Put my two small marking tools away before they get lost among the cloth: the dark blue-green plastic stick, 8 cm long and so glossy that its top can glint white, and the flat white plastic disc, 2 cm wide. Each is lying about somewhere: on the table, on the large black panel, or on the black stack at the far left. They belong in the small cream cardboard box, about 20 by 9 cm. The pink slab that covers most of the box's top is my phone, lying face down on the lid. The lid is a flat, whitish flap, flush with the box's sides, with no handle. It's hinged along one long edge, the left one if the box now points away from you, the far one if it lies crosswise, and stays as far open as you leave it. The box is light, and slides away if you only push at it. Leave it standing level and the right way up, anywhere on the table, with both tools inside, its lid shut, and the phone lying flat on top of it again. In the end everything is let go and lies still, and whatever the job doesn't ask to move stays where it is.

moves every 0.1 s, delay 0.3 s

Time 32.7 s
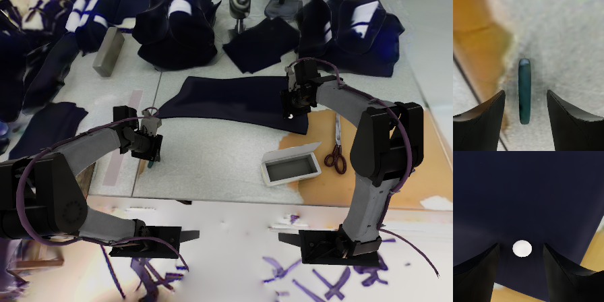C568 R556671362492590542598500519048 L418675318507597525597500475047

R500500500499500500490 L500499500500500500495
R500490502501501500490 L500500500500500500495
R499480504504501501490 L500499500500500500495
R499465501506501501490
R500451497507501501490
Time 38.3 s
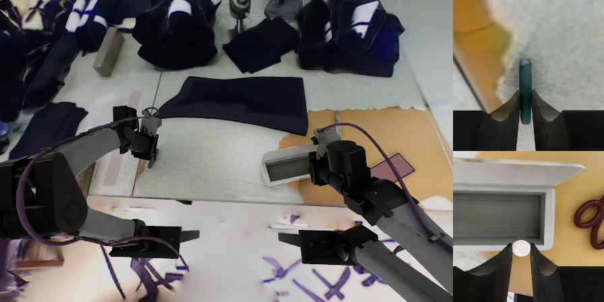C568 R563656300491575565598494521020 L418675318507597525597500474012

R501540502494502497490
R504545498492502497490
R505541495493502497490
R506536494494501497490
R506529490494501497490
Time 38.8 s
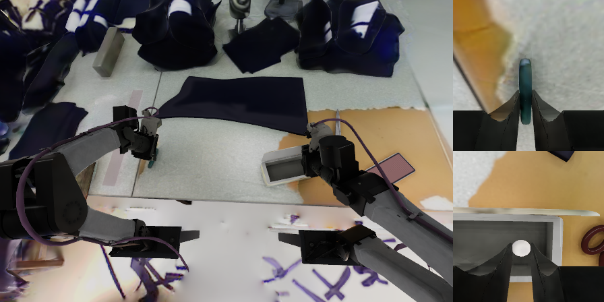C568 R559661308489572568598495521020 L418675318507597525597500474013

R507524488493501497490
R507519487494501497514
R507517488495501497512
R507517488495501497509
R507517488495501498500
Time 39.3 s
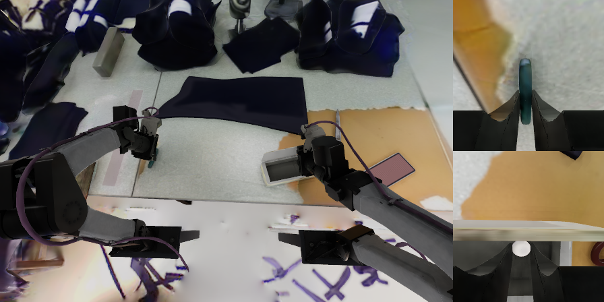C568 R558666310490573567598494521022 L418675318507597525597500474013

R506514490495501498500
R504508494497501499500
R503504497
R503503498
R502502499
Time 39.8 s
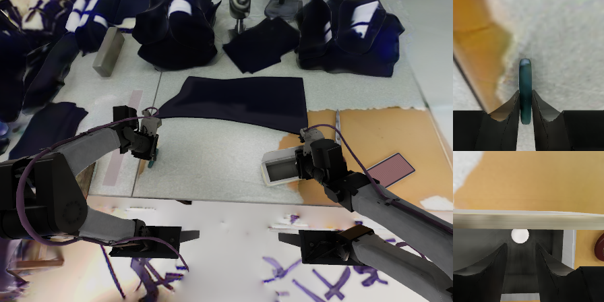C568 R559669307491576565598494521031 L418675318507597525597500474013

hold
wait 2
R501491496 L500491504504500501490
R502481492 L499482507507500501490
R502463489 L504471507509501502490
R499447491505500502500 L509464506509503502490
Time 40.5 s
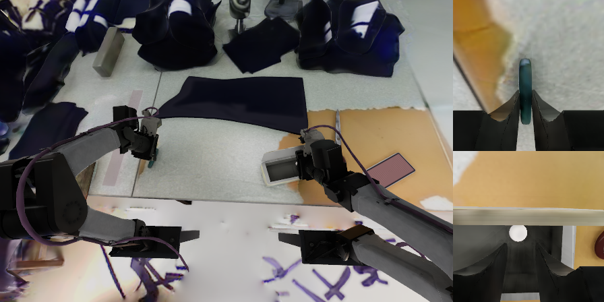C568 R561671305492578562598493521031 L418675318507596525597500474013

R501446500508502505500 L526459499507510502490
R505453506508504507500 L541455495505515503490
R523470505502512512500 L557457490505522505490
R538480503497517517500 L565459489507525506490
R550482503495523523505 L569466486507526507490
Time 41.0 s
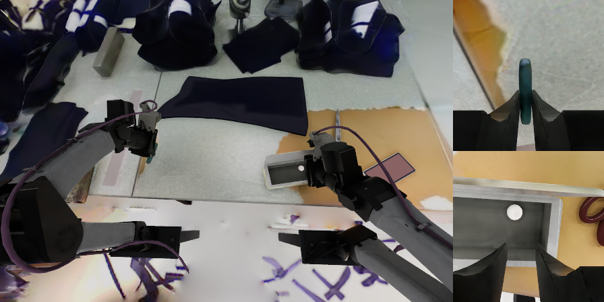C568 R565660298495580560598493517031 L426661317510594533593503464013

R554481504495524526505 L570469485507526508490
R557481506495524526519 L570473485508525508490
R559481507495524525516 L571476485508523508490
R565482508495525522531 L571480485508521508490
R572482509496527519522 L572485486507520509490
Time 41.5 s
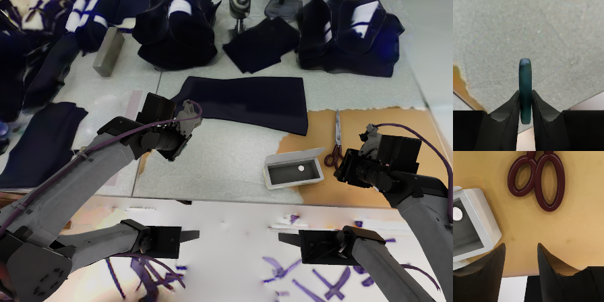C568 R593658294502589546593515467043 L459645311520592534567513427013

R578487508495527515525 L571490486507518509490
R582492507494527512514 L572492487508517508490
R576502507494523508508 L573493487508515507490
R568511506494521505500 L574495487508514506490
R545521506496514502500 L575498487509513506490
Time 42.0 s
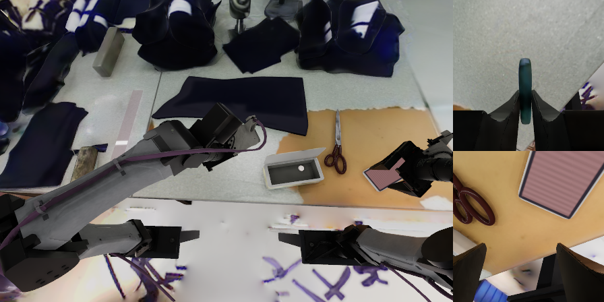C568 R625657292494595530561527426086 L493635302528589535534525409013

R529527508499509500500 L576501487509513505490
R513522512501504499500 L573505488508511505490
R503518513 L568509490508510505490
R496513512 L556517493507507505490
R492510512 L545523495506505505490
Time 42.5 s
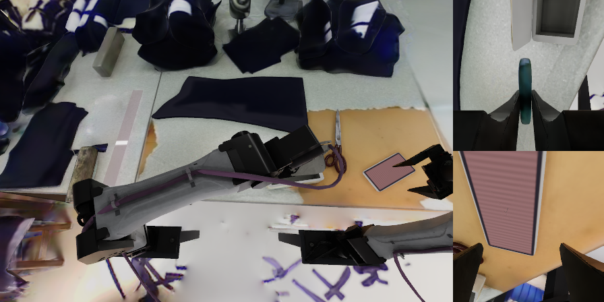C568 R643667294495597526544525414087 L528630294534587535511533406013

R492506510 L526538502505502505490
R494503508 L514550508504501505490
R496502506 L502559510503499506490
R496502505 L493566510502499509490
R497502505 L489558508501499509490
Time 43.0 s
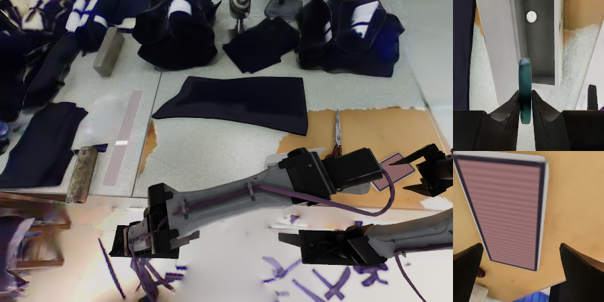C568 R643670296496597526542525413087 L548636290540584537504539408013

R497502504 L489547508501499508490
R498501503 L490533508501498506490
R499500502 L490526507501498506490
L490522506501498506490
L491521506501498506490
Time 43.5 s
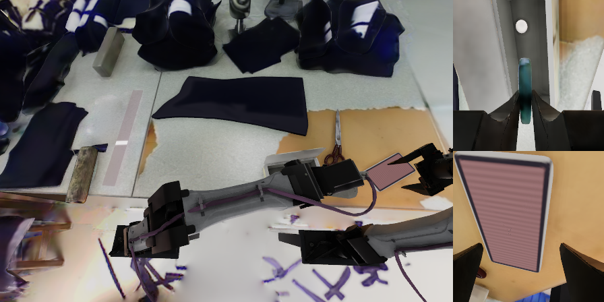C568 R642670296495597525543525413087 L548650291538585537502539408013

L491520506501498505490
L491520506501498505490
L492518506501498505490
L495512505501499504490
L498508502
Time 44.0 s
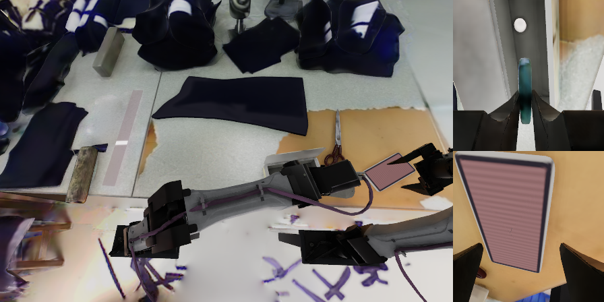C568 R642670297495597525543525413087 L547652291537585537501539408013

L499504500
hold
hold
hold
R499503503499500499500 L500507503500502500490
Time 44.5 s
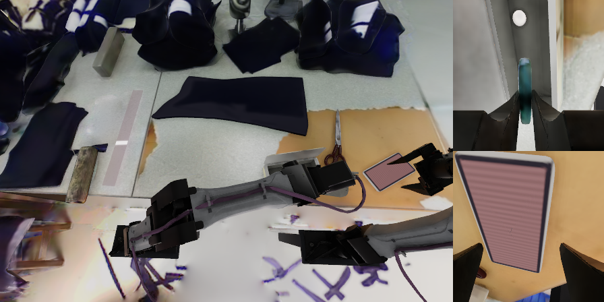C568 R642670297495597525543525413087 L546655293533586538501540409013

R497506506497499498500 L501513508500505500490
R495507506495500498500 L499520511500505500490
R496508504494500498500 L499524511499505500490
R499506502494501498500 L498527509498504501490
R500505502495502497500 L499528506497504501490
R501503502495502497500 L500524503497503501490
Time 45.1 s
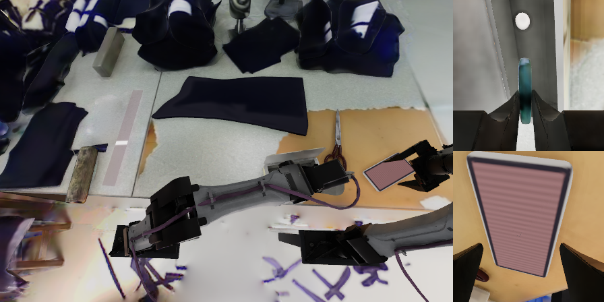C568 R640672300495597524545523414087 L546661297535585540499543410013

R500503504495502497500 L500520502497503500490
R501503504495501497500 L502511499498502499490
R501503505496501497500 L502505498498502499490
R500503506496501498500 L503501497498502499514
R500502507495501498500 L503500497497501499513
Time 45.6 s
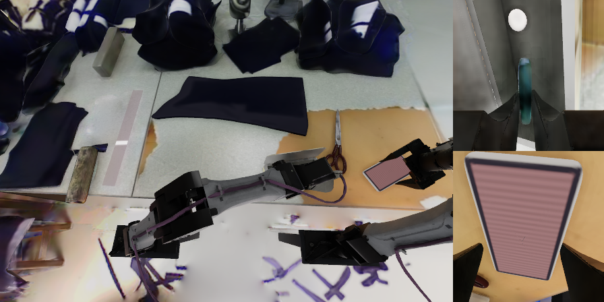C568 R639674300499599517546516413087 L544670300534586539497543410013

R499502508495501498500 L503500497497501499511
R499502508495502497500 L504500497497501498500
R500502507495502497500 L503500497
R500502506495502497500 L503499499
R501501506495502498500 L502499500
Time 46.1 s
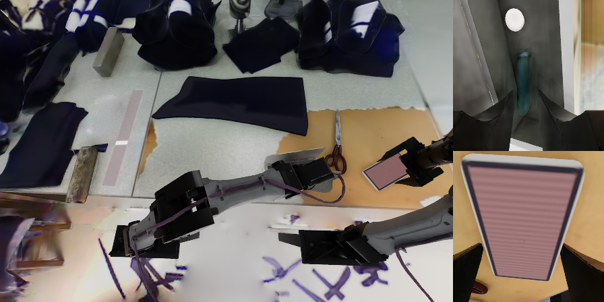C568 R639675301503599510547507412087 L545670299534586538496542409025

R501501505496502498500 L502499500
R501500505 L502498500
R502499505 L501498500
R502499504 L501498501
R502499504 L501498500
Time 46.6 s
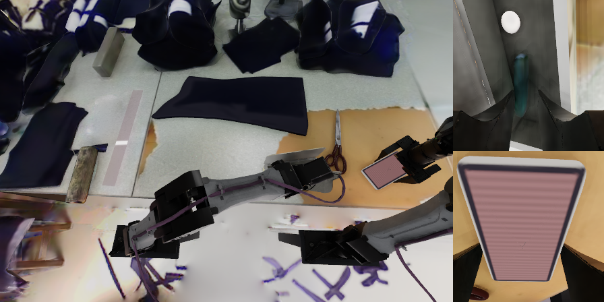C568 R638675302506600503547500412087 L545670299535586536496540409025

R502499504 L501498500
R502499504 L501498500
R501499503 L501498501
R501499502 L501498500
hold
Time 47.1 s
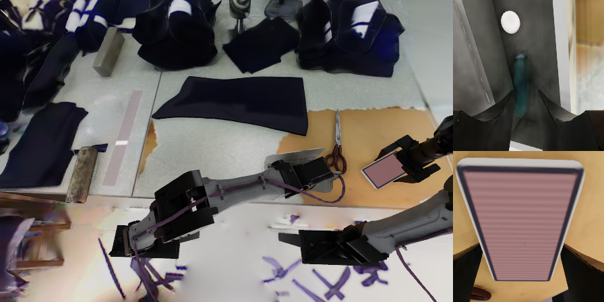C568 R638675303506600503546500411087 L545670299535586536496540409025

hold
L501498501
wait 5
R501499500500500500483 L501489497
R501499500500500500483 L501481494
R501499500500500500486 L502464489
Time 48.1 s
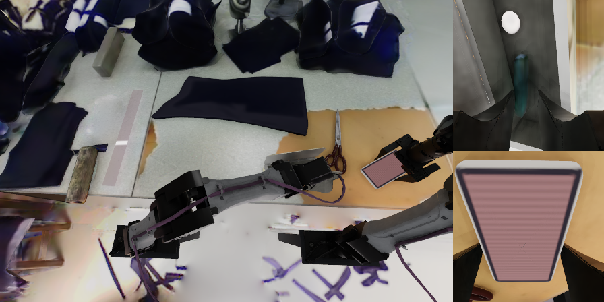C568 R638675303506600503546500411087 L545670299535586536496540409025

R501499500500500500486 L504448484
R501499500500500500486 L507432492504503494500
L510422499506506490500
L507419519508507487489
L507420533509509486489
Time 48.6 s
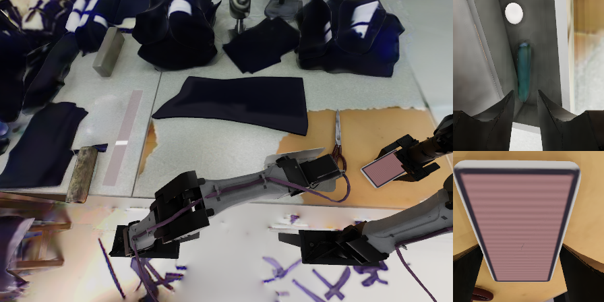C568 R638675304506600503546500411084 L545662297532588535495538408025

L503444548509508486486
L501468556509508487492
L499496544507509491491
L496518527505510496500
L496524502503510500500
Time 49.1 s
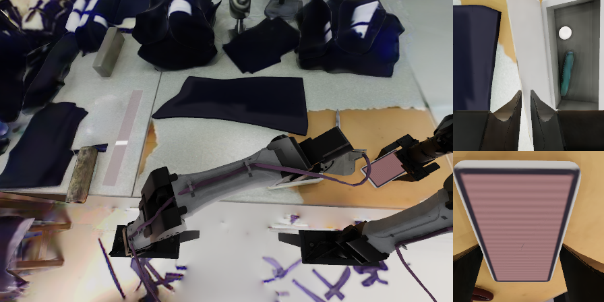C568 R638675304506600503546500411084 L550639313551575542500549413003

L498520486502509501500
L501511466501507501500
L502503453501505500500
L506499442501504499500
L506498441
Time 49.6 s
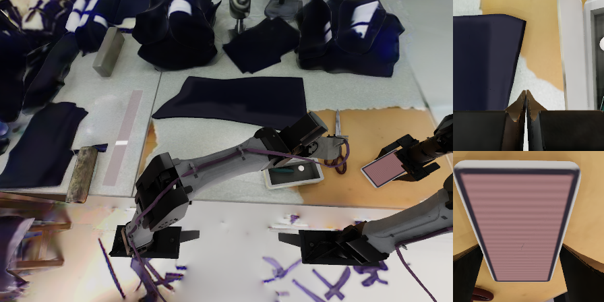C568 R638675304506600503546500411084 L549651320556572542497552414000

L501508452
L496519461501497499500
L493520475501496500500
L493518483501497501500
L496513491
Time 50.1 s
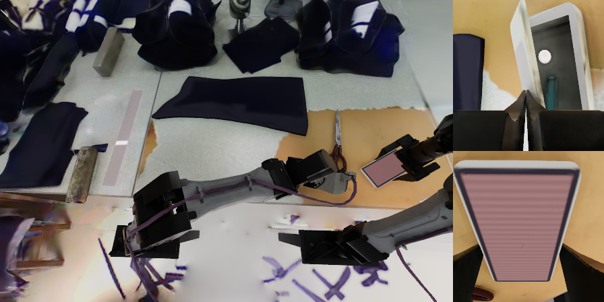C568 R638675304506600503546500411084 L555657298560571538492552415000

L496515495
L495515496500498503500
L493517495500499504500
L493516495500499504500
L493514494500499504500
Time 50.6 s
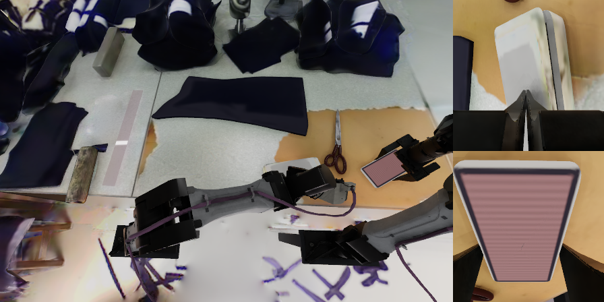C568 R638675304506600503546500411084 L556659296561568540496553415000

L493514495500499504500
L493514494500500504500
L493513495500500504500
L495511496
L497506499
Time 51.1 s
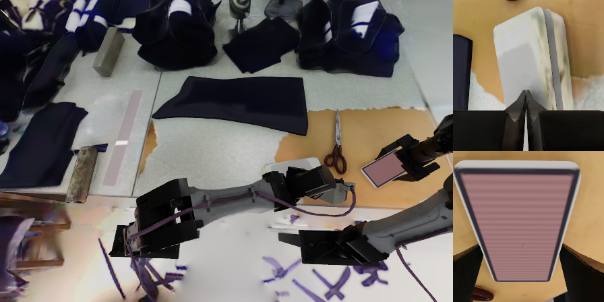C568 R638675304506600503546500411084 L555660295560569540496553415000

L498503500
L498503500
L498503500
L498503500
L498503500
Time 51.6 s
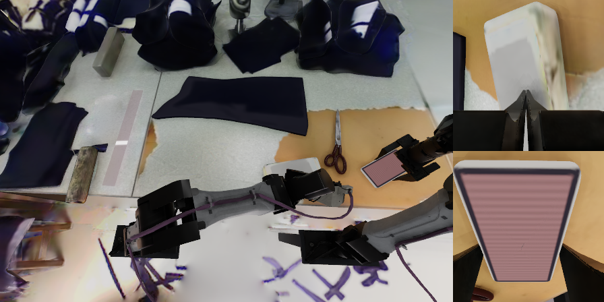C568 R638675304506600503546500411084 L554662294559570541495553416000

L498503500
L498503500
L499503500
L499503500
L499503499
L499503499
L499503499
L499502500
L499502500
L499502499
L499502499
R500491502502500498490 L499494499
R501482504504500496490 L498485500
R489472503505504497490 L490480501499499500500
R475462502505508497490 L483475501499498500500
R453462500504514499490 L465474502498497500514
R435469496502518501490 L451472504497495499507
R424480492500520502490 L436470509496492499540
R423486492499520502490 L430469511495490498540
R425490491499519501490 L432468510495489497540
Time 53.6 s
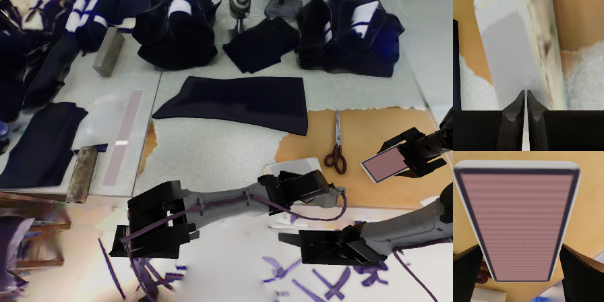C568 R627662305509599507539503408084 L543662293552576540492551414009

R426493491499518501490 L438471508495490496540
R427496490499517500490 L457465507497491492533
R427499489498516500490 L468460507499493490516
R428502489498514500490 L482462507501495489500
R429504489498514499490 L489468506501496489500
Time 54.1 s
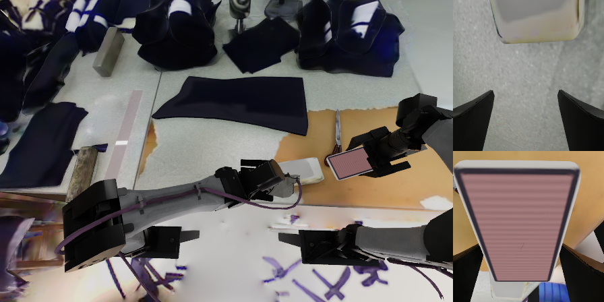C568 R593655303506600505527503404084 L510661296537584540501542409086

R432507489498514499490 L499471505502498490500
R436509489498514499490 L504472504502499491500
R451515490497510498490 L508472504502500491500
R462520492497506498490 L509472505503500490500
R481526495497505497490 L510471505503500490500
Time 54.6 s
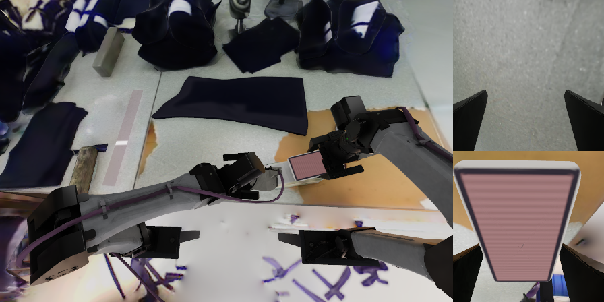C568 R561654301505600504522503402084 L502658296536584540506540409087

R493527497498504497490 L509471505503500490500
R502527494497503497490 L509474505503500491500
R505526491496502496490 L508481505503500493500
R505520491496501496490 L507488504502500496500
R505515491496501496490 L505493503
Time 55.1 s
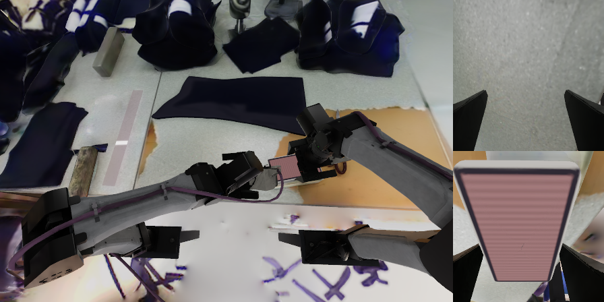C568 R550659301504600504518503402084 L502654297540582540508541409087

R505513491497501497490 L505494502
R505513492497500497490 L503496502
R505513491497500497490 L501498501
R504512492497500497490
R504510493497500497490
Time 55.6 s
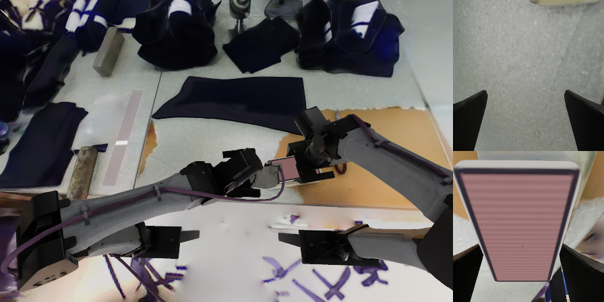C568 R550661300505600503517502402084 L504651297543580542510542410087

R503506497
R502503499
R502502498
R501502498
R501502498
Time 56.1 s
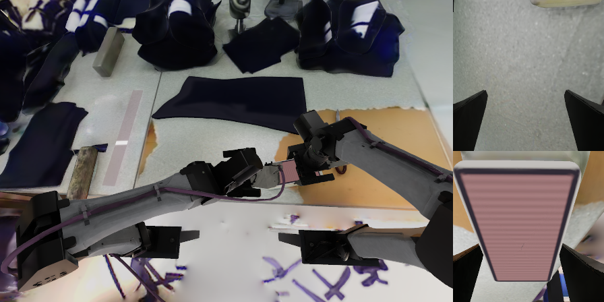C568 R551664299507600501518500402084 L504651298543580542510542410087

R502502499
R501502499
R501502499
R501502499
R501502499
R501502499
R501502499
R501502499
R501502499500501499514
R501501499
R501496500502500501500
R500490501504499502500
R499480501508499504500
R499470502511499505500
